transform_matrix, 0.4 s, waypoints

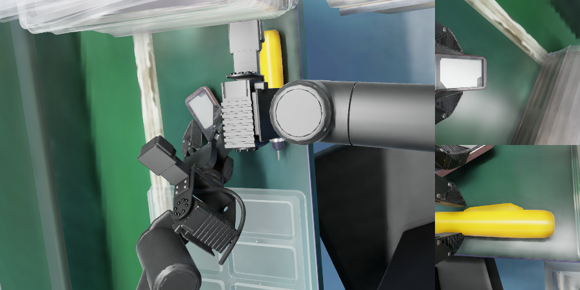R 272 55 33, -1 26 -97, -33 -91 -24, 37. L 304 181 40, 63 12 -77, 17 -99 -1, 54. Camera 246 -296 898, 1 49 -87, -40 -80 -45
right matrix: 0.944 -0.330 -0.005 0.272 -0.317 -0.912 0.260 0.055 -0.090 -0.244 -0.966 0.033; gripper: 0.037
left matrix: 0.758 0.171 0.629 0.304 0.126 -0.985 0.115 0.181 0.640 -0.008 -0.769 0.040; gripper: 0.054

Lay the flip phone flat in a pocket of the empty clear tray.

right matrix: 0.945 -0.327 -0.007 0.270 -0.314 -0.914 0.256 0.054 -0.090 -0.240 -0.967 0.030; gripper: 0.015
left matrix: 0.615 0.592 0.521 0.216 0.453 -0.806 0.381 0.245 0.645 0.002 -0.764 0.067; gripper: 0.038
